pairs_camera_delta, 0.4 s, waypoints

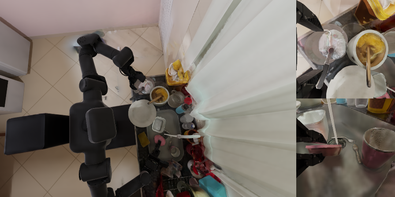R 98 410 1099, 31 -38 87, -37 79 48, 27. L -71 -124 1040, 32 34 88, -49 86 -16, 108. Camera 1223, 0 -22 -98

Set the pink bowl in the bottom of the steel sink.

R: position x=+0 y=+0 z=+0 rotation rx=+0.1 ry=+0.1 rz=-0.1 grip=+43 | L: position x=+0 y=+0 z=+0 grip=+1
